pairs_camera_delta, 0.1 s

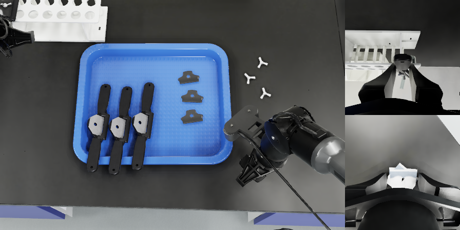R 186 99 851, 0 35 94, -76 61 -23, 55. L -360 -184 856, 2 -45 89, -100 -1 1, 23. Camera 846, 0 -35 -94

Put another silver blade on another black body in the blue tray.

R: position x=+0 y=+0 z=+0 rotation rx=+0.0 ry=+0.1 rz=-0.1 grip=-7 | L: position x=+0 y=+0 z=+0 grip=-23
